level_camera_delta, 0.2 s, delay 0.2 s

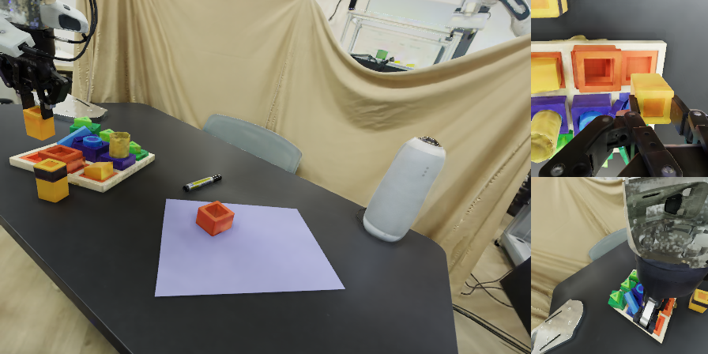R -419 217 544, -10 98 17, -99 -11 11, 34. Camera 347, 11 41 90, 97 -25 0

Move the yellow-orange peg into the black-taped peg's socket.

R496535499502499501467
